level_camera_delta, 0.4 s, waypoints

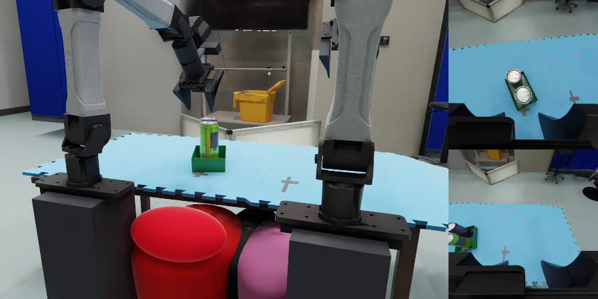R 289 32 820, 22 69 69, 96 -1 -29, 73. L -72 136 986, 27 78 56, 90 1 -44, 74. Camera 346, 0 26 97, 100 0 0

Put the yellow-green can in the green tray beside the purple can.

done
